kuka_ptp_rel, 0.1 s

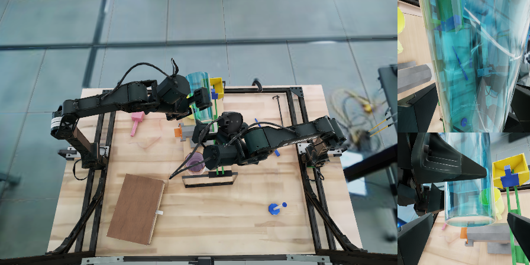R joints 16 109 112 -65 60 86, 39 -20 338, 78 46 -43, 26 -85 -46, 80. L joints 8 98 102 -48 -9 -79, 98 4 327, 28 -69 -66, -8 -71 70, 72. Camera -304 5 1036, 40 1 -92, -1 -100 -2

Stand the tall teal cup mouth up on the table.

R: PTP_REL {A1 0.04, A2 -0.09, A3 -0.07, A4 0.13, A5 0.15, A6 -0.05}
R: GRIP(81.0)
L: GRIP(30.9)
